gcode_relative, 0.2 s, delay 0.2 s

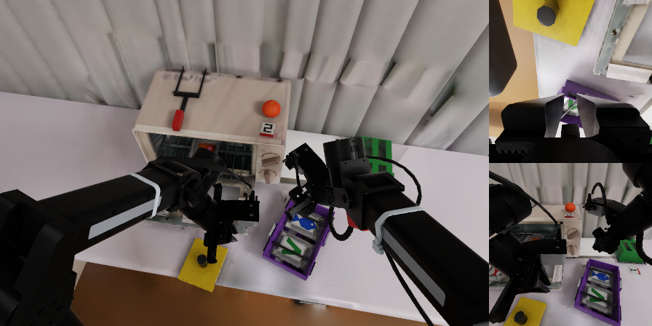R 390 -86 163, 43 32 -84, -68 73 -6, 40. L 285 58 115, -3 -46 -89, 99 10 -8, 16. Camera 47 -2 793, 53 8 -84, 14 -99 0

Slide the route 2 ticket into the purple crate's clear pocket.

T1 G91 G1 X11.0 Y17.1 Z20.1 A1.5 B-1.9 C-7.7 S40.0
T2 G91 G1 X-2.9 Y16.2 Z5.1 A-0.1 B1.4 C7.2 S16.2
